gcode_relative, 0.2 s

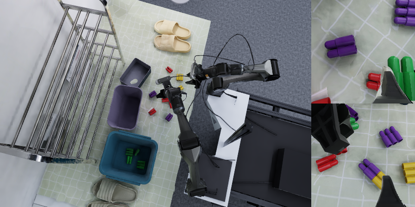R 171 -275 134, 65 7 -75, 10 -100 -1, 41. L 280 -181 81, 21 -30 -93, -83 -56 -1, 27. Camera 239 219 1309, 6 -25 -97, -97 -26 0

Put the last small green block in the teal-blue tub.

T1 G91 G1 X0.0 Y0.0 Z0.0 A0.0 B0.0 C0.0 S41.6
T2 G91 G1 X-0.6 Y0.3 Z-0.3 A0.0 B0.0 C0.0 S0.0
